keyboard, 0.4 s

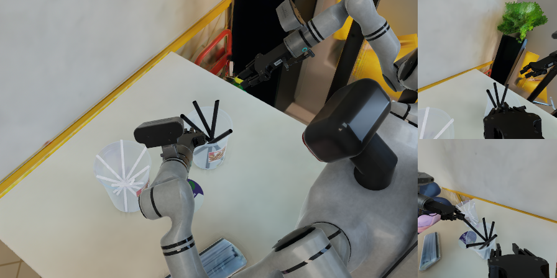R 99 857 812, -76 63 -15, -5 17 98, 34. L -46 871 644, 10 52 85, 97 -23 3, 11. Camera 1088, 0 81 58, 100 0 0

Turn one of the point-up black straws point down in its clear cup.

R> a8 r28 w2 k22 e14 j3 x1 L> a23 r71 s34 i3 q9 l17 x4
